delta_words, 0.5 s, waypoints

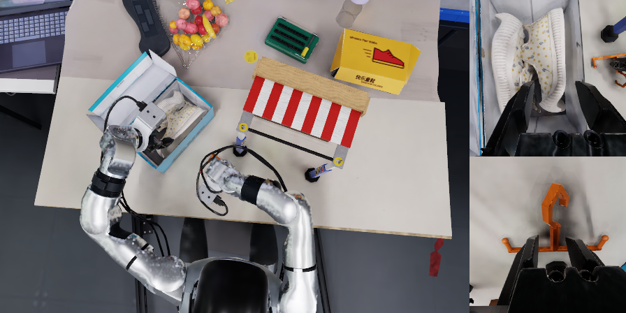R -20 904 129, 6 99 12, -81 -3 59, 35. L -183 806 219, 41 85 33, 71 -8 -70, 50. Camera 919, 1 98 19, 100 -1 0

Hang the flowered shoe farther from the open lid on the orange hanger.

R right 0 tipaway 0 close 1 L right 3 down 38 away 3 tipaway 0 close 1
